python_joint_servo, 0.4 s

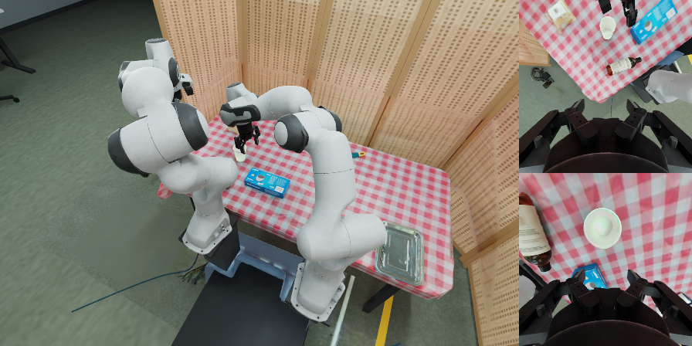R joints 41 44 20 -80 -19 107 -53, 392 287 126, -6 -25 -97, 96 -28 1, 85. L joints 32 -41 18 -149 13 108 33, 203 524 339, -1 0 -100, -59 -81 1, 85. Camera -414 -214 1030, 57 32 -76, 48 -88 0
right.servo_j([0.714, 0.765, 0.350, -1.400, -0.335, 1.861, -0.927])
right.gripper.move(0.085)
left.servo_j([0.555, -0.716, 0.317, -2.595, 0.222, 1.886, 0.570])
left.gripper.move(0.085)

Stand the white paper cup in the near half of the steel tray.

right.servo_j([0.744, 0.841, 0.349, -1.290, -0.363, 1.810, -0.999])
left.servo_j([0.555, -0.719, 0.317, -2.595, 0.222, 1.885, 0.571])
